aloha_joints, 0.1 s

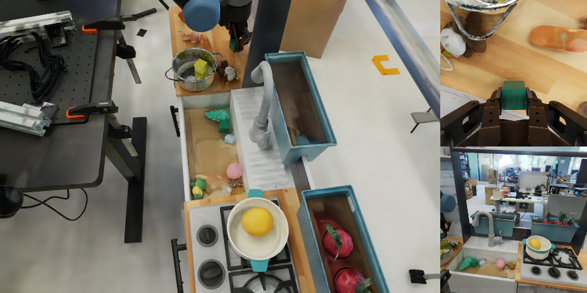R joints -176 -36 90 -147 -89 157, 672 191 43, 5 3 -100, -46 89 0, 27. Camera 580 -488 669, 3 46 -89, 100 -5 1
[-3.066, -0.634, 1.578, -2.567, -1.550, 2.741, 0.32]

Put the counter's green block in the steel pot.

[-3.066, -0.650, 1.585, -2.563, -1.550, 2.741, 0.00]
